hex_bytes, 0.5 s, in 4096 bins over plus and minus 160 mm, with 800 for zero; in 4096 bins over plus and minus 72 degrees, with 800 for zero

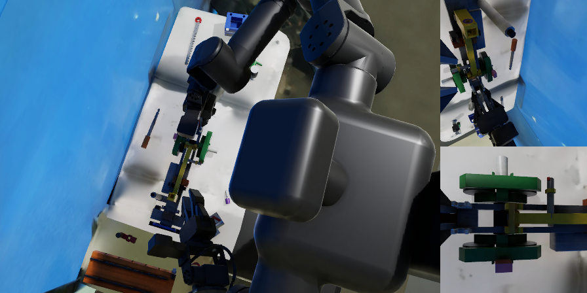R -62 1107 293, -6 97 -23, -96 0 29, 12. L -73 991 60, -20 50 84, 53 -67 52, 27. Camera 1150, 0 98 19, 100 0 0

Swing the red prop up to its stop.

8027FD7FC7F47FC806C38800800800800800800BB4
